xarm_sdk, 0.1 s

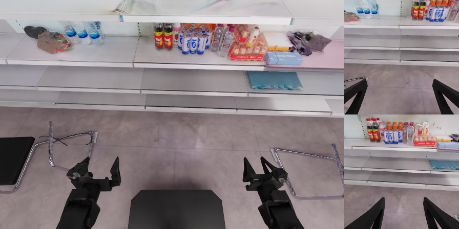R 351 -265 166, 97 3 -25, 3 -100 0, 58. L 347 265 187, 94 1 -35, 1 -100 -1, 99. Base. Camera 218 23 717, 51 0 -86, 0 -100 0
right.set_servo_cartesian([351.4, -264.9, 166.0, 179.3, -75.6, 2.5])
right.set_gripper_position(489)
left.set_servo_cartesian([346.5, 265.1, 186.5, -178.4, -69.4, -1.2])
left.set_gripper_position(843)
base.move(0.0, 0.0, 0.0)

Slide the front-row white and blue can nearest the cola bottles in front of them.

right.set_servo_cartesian([351.4, -264.9, 166.0, 179.1, -75.7, 2.7])
right.set_gripper_position(500)
left.set_servo_cartesian([346.7, 265.1, 186.5, -178.2, -69.3, -1.4])
base.move(9.3, 3.7, 0.0)
